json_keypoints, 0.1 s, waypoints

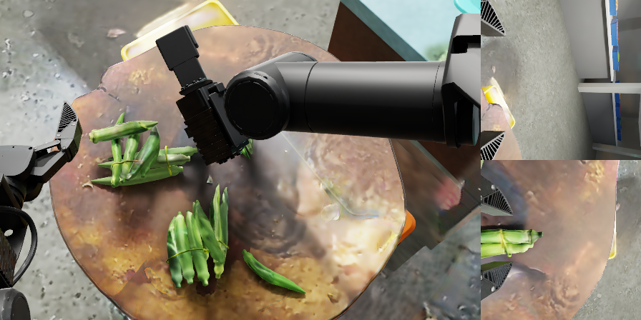R 570 -59 166, 48 -13 -87, 18 -96 24, 60. L 580 214 294, 94 -17 -29, -18 -98 0, 108. Camera 148 11 957, 39 -9 -92, -21 -98 0
{"right": {"points": [512.2, -44.4, 270.6, 562.6, -21.1, 156.9, 576.9, -97.6, 175.9]}, "left": {"points": [467.5, 234.6, 328.8, 568.8, 150.8, 294.0, 592.1, 276.7, 294.2]}}

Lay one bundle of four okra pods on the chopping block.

{"right": {"points": [500.2, -41.2, 292.9, 548.1, -8.6, 176.7, 566.0, -103.5, 199.9]}}
